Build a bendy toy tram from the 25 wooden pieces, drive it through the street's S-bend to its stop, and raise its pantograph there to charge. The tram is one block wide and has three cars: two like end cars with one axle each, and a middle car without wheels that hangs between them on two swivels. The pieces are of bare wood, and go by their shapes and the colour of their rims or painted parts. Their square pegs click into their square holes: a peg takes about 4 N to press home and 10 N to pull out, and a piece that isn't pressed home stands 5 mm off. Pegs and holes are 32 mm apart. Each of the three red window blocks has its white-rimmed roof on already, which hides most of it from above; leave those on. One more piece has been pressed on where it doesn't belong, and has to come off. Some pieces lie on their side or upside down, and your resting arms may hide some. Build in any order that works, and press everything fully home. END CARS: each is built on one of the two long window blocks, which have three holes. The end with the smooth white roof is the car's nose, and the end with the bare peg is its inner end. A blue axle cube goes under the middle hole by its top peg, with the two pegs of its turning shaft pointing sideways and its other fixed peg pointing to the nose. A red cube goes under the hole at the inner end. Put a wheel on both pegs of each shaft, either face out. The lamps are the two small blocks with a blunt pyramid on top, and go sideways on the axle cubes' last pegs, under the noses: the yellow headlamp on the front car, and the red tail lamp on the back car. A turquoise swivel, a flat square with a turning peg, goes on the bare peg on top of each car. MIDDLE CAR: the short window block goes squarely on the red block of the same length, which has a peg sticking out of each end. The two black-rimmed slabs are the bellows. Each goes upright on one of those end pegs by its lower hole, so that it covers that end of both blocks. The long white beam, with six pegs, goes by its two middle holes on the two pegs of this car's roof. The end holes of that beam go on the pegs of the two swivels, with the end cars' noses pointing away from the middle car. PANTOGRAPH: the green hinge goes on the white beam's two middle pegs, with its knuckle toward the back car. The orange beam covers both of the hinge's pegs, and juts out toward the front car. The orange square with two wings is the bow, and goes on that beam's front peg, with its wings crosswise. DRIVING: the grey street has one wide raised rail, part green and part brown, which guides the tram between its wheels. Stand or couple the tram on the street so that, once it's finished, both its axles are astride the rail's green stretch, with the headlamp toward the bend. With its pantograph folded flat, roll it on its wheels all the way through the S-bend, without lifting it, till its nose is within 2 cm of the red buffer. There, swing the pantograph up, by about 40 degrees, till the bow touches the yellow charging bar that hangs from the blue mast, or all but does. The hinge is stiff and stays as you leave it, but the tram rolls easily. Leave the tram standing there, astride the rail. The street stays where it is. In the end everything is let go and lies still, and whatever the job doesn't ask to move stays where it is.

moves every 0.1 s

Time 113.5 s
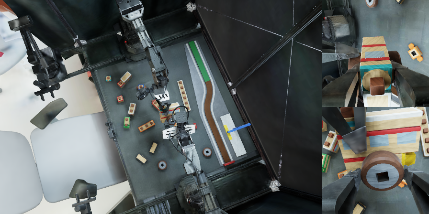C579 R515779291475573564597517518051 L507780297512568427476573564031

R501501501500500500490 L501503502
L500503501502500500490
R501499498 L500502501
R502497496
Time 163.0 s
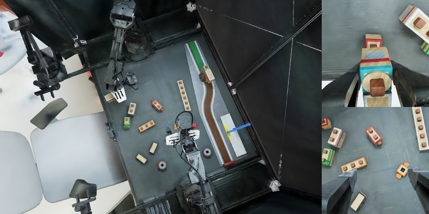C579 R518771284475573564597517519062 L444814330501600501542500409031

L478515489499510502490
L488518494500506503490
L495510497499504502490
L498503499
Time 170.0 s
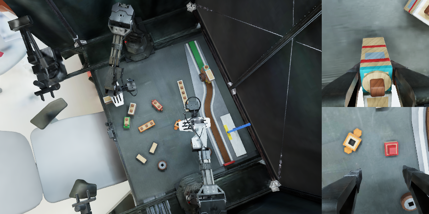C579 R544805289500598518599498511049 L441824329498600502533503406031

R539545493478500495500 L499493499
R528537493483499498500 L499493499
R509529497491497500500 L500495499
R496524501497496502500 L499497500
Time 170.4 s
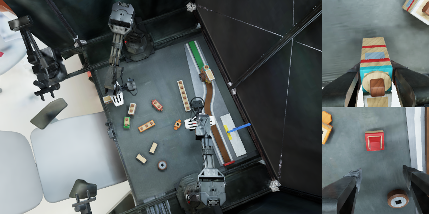C579 R552819287502600499599498513049 L441822329498600501533502406031

R494513502500497502500
R496506498
R498501496
R498500496
R498500496
R498500496
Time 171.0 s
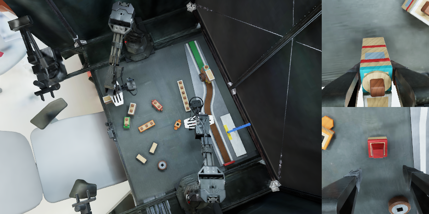C579 R551821288501600500599499515049 L441822329498600501533501406031

R499500496
R499499498
hold
hold
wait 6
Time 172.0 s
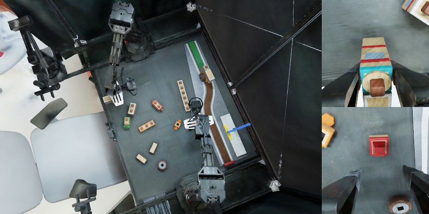C579 R551821288501600499599499515049 L441822329498600501533501406031

hold
R501511500
R500522500
R500532500
R499536499
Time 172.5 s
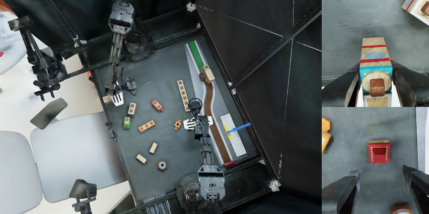C579 R551828288501600500599499515049 L441822329498600501533501406031

R500534499
R500529499
R501520498
R500511498
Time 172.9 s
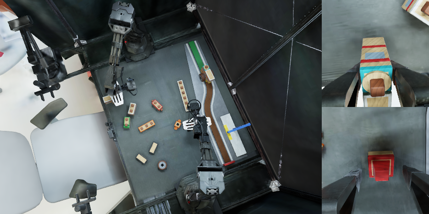C579 R551835288501600500599499515049 L441822329498600501533501406031

R500506498
R500505498
R500505498499500500460
R500505498499500500460
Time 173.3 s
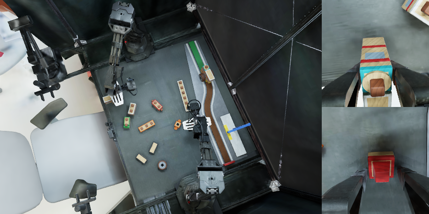C579 R551835288501600500599499515033 L441822329498600501533501406031

R500504498499500500465
R500503498499500500470
R500503498499500500470
R500503498499500500470
R500503498
R500503498
R500503498
R500503498
R500503498
R500503498
R500503498
R500503498
R500503498
R500489499 L499489484491496509490
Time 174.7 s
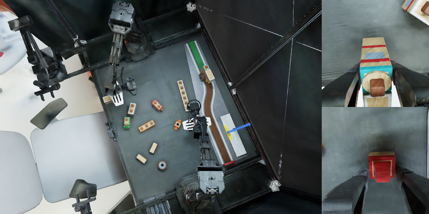C579 R550835288501600500599499515031 L440821328496600500533501406031

R500475500 L499478467481491517490
R495457502505499499490 L514467452473483521490
R489445507511498499490 L529463449472476522490
R477433504519495499490 L550466453475470520490
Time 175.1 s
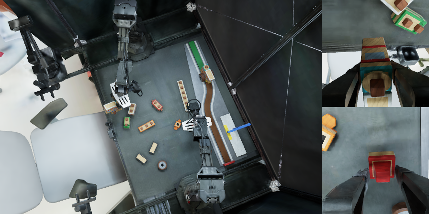C579 R548823287502600505598498517031 L445810312476592468555485418031

R469425501524493499490 L563470458478466518490
R464422493528492500490 L575477469483464515490
R463424486529492501490 L579481476486464514490
R467431481528493503490 L582484486487465512490
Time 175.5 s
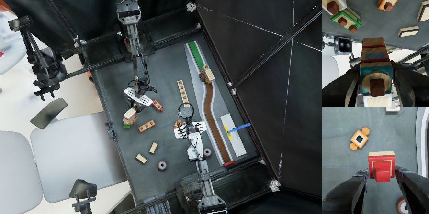C579 R535797285499593537596491525031 L470801300481578440586484451031

R471438479526494505490 L583486492488466511490
R479454485520496506490 L585487500489466510490
R484466491515498506490 L585487506489466510490
R489481505509502507490 L579489512490469508490
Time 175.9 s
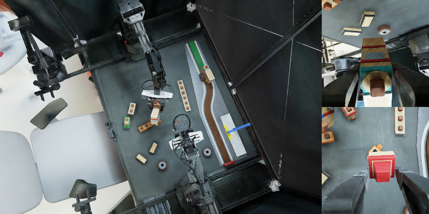C579 R527781279491581557596491528031 L500796299499567426599491491031

R493491515505505507490 L574490515490471507490
R496497514502504505490 L557493516492477505490
R498497510501503503490 L545495515494482504490
R500495507501502502490 L525497509496490503490
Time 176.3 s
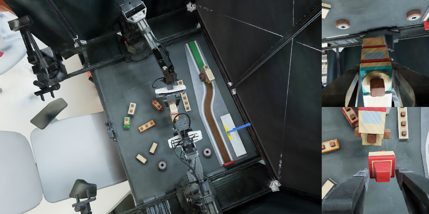C579 R526781281489580559597495525031 L519793303515561422599497517031

R501494507 L511500506498495502490
R501494507 L503501503
R501494507 L502501502
R501495505 L501501502
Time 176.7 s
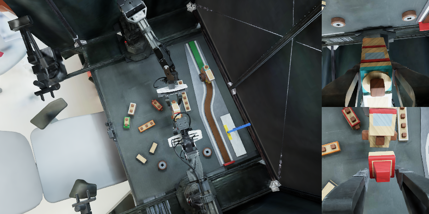C579 R526780282488580559597496524031 L521793304516560422598499519031

R501498503 L501501502
R501499501 L502501502
hold
hold
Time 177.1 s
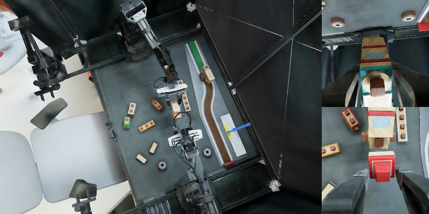C579 R526780283489579560597496524031 L521794304517560422598499520031

hold
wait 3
R500500503500501501490
R499501506500502503490
R499502508500503503490
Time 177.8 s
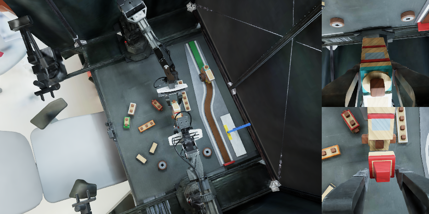C579 R526780284488579560597498522031 L521794304517560422598499520031

R499503508500503502490
R499502504
R499501502
R499502503
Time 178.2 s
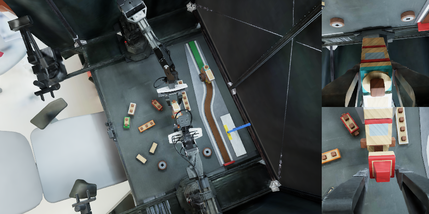C579 R526781286488579560598499520031 L521794304517560422598499520031

R498504505
R498503505
R498504505
R498504506
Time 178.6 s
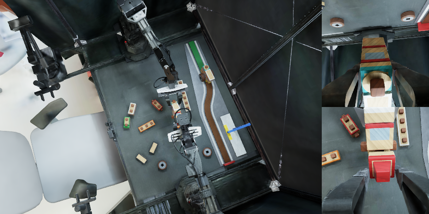C579 R525782288488579560598499520031 L521794304517560422598499520031

R499503504
R499503504
R499503505
R499504505
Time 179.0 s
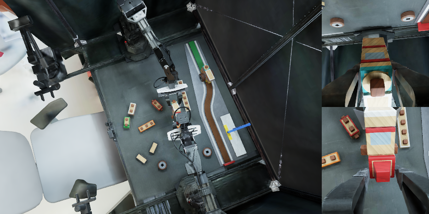C579 R525783289488579560598499520031 L521794304517560422598499520031

R499504505
R499503503
R500502503
R500501502
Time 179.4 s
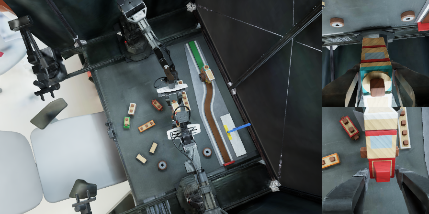C579 R525784290488579560598499520031 L521794304517560422598499520031

R500501501
R500501501
hold
R500501501
R500501501
R500502502
R499502501
R499503502
R500500500
R500500500
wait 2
R502491493
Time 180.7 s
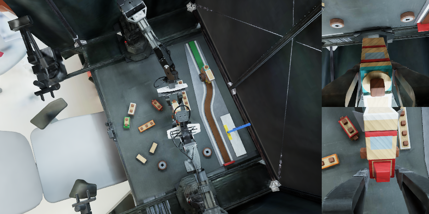C579 R525785291489579560598499520031 L522794305517560422598499520031

R503482485
R504479477500498498490
R505481474500495496490
R503490477501493494490
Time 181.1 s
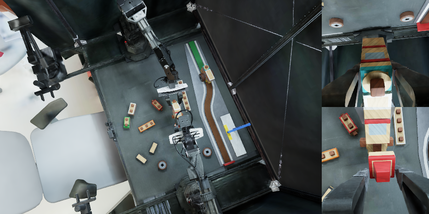C579 R527778285489578561598496522031 L522794305517560422598499520031

R502498480501493493490
R500507485500493494490
R499510487499493494490
R496509499499498499490
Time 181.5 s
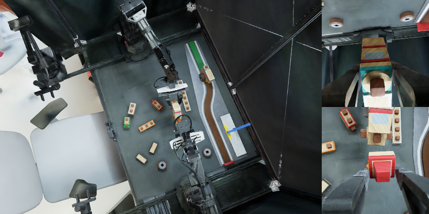C579 R528777281490577563596490528031 L522794305517560422598499520031

R493507509499502504490
R494507508499502504490
R496504503
R499502500
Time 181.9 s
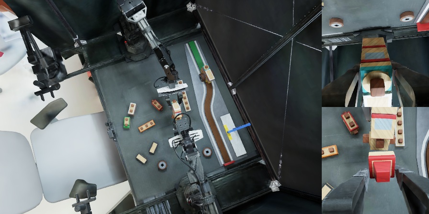C579 R526778283488577563596493527031 L522794305517560422598499520031

R500502500
R499503499
R499503499
R499502499
R500502499
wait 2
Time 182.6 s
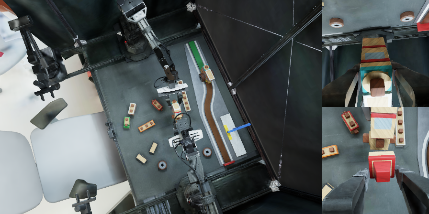C579 R526779283488577562596494526031 L522794305517560422598499520031

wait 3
R499502502499501501490
R498504504498503503490
R499504505498504503490
R499503506498504503490
R499500508499504503490
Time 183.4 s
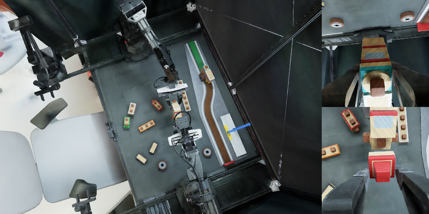C579 R525781284488579560597497523031 L521794304517560422598499520031

R499500507500503502490
R500499508
R500500509
R500499508
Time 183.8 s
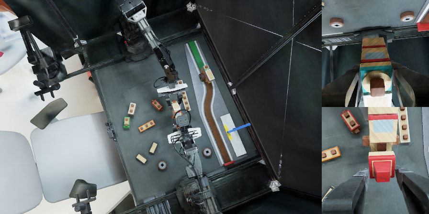C579 R525783286488580559598499521031 L521794304517560422598499520031

R500499509
R499499509
R500499508
R500498507
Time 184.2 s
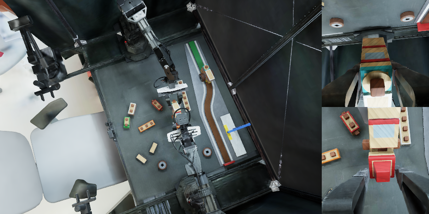C579 R525784287488580559598499521031 L521794304517560422598499520031

R500499508
R500499508
R500500508
R500499507
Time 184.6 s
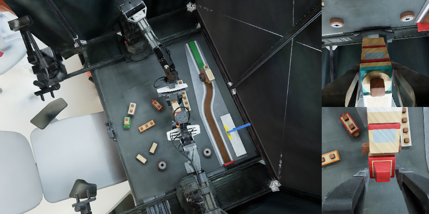C579 R524785289488580559598499521031 L521794304517560422598499520031

R501498505
R501496504
R501497505
R501497504
R501497505
R501498505
R501498505
R500500500500500500490
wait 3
R502492493
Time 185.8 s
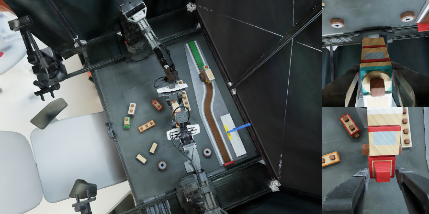C579 R524785289488580559598499521031 L521794304517560422598499520031

R503483487
R504478481501498498490
R504478478502497497490
R504486481502496496490
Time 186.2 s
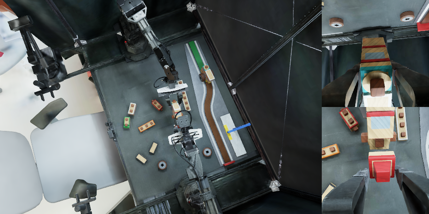C579 R526780283490580559598497521031 L522794304517560422598499520031

R503494485502495495490
R502502490501495496490
R502507493500496496490
R499505503501499500490
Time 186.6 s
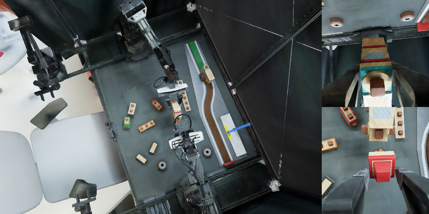C579 R527779280490580560597493525031 L522794304517560422598499520031

R495504512501503504490
R496502511501502504490
R498501506
R500497504
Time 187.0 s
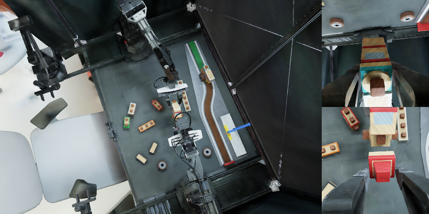C579 R526781283489579560597496523031 L521794304517560422598499520031

R500497503
R500497502
R500497502
R500498502
R500498502
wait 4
R500500502500502501490
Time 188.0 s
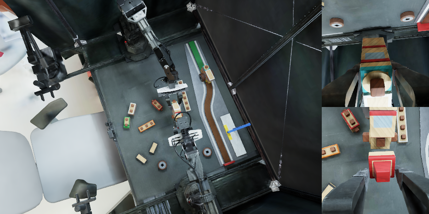C579 R526780283488579560597496523031 L521794304517560422598499520031

R500500505500503502490
R500500507500503502490
R499502507
R500501504
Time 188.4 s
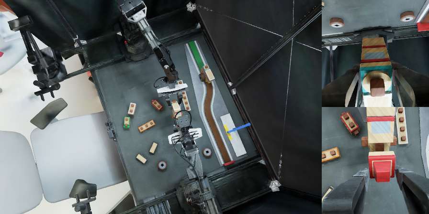C579 R526781285489579561598498521031 L521794304517560422598499520031

R500500502
R500502503
R499504505
R499503505
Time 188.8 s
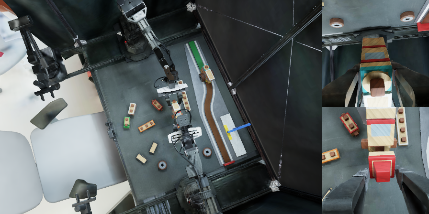C579 R525782287489579561598498521031 L521794304517560422598499520031

R499503505
R499503506
R499502505
R499503505
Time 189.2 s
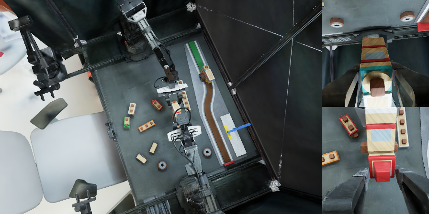C579 R525783288489579561598498521031 L521794304517560422598499520031

R498504505
R499504505
R499503505
R499503503
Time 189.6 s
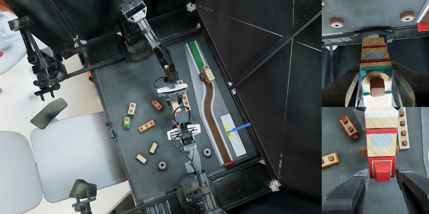C579 R525784290489579561598498521031 L521794304517560422598499520031

R499502502
R500502501
hold
R500501501
hold
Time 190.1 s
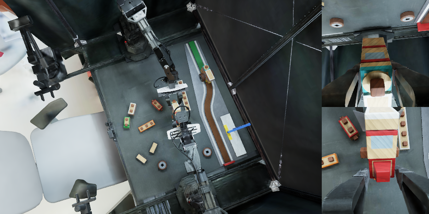C579 R525785291489579561598498521031 L521794304517560422598499520031

hold
R500502500
R499502501
R499502501
R499503502
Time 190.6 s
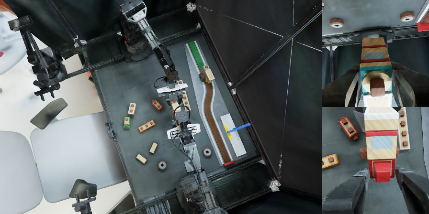C579 R525785291489579561598498521031 L522794305517560422598498520031

R499504502
R500500500
R500500500
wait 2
R502492493
R503483486
R505480478500498498490
R505480474501496496490
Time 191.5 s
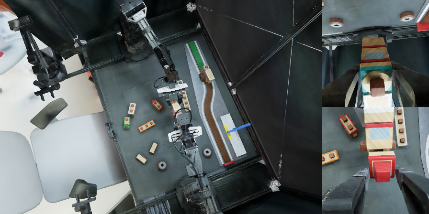C579 R526780286489579561598497521031 L522794305517560422598499520031

R503490477501494494490
R501497480500493494490
R500506485499493494490
R500509488500494495490
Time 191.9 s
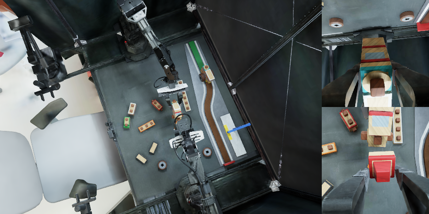C579 R527777281490578562596491527031 L522794304517560422598499520031

R497509499500498499490
R495506509500502503490
R495506508499502503490
R497504503
